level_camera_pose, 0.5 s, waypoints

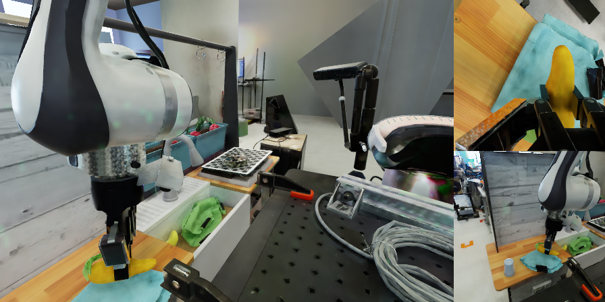R -175 305 298, -1 99 -15, 25 -14 -96, 24. Camera 373, 0 31 95, 100 0 0
R456576325499599485525486404024

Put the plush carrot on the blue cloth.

R455583323498599486527487405000
